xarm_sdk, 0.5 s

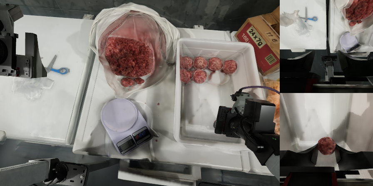R 253 -294 54, 51 0 -86, 1 -100 0, 56. L 273 349 310, 47 -2 -88, -1 -100 2, 87. Camera 93 18 691, 37 5 -93, 13 -99 0
right.set_servo_cartesian([253.3, -294.0, 54.0, 179.8, -30.7, 0.8])
right.set_gripper_position(551)
left.set_servo_cartesian([272.7, 348.9, 309.7, 178.7, -27.9, 0.1])
left.set_gripper_position(850)

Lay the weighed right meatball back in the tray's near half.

right.set_servo_cartesian([252.7, -295.1, 36.6, 179.8, -29.5, 1.3])
right.set_gripper_position(507)
left.set_servo_cartesian([272.6, 348.8, 309.8, 178.7, -27.9, 0.1])
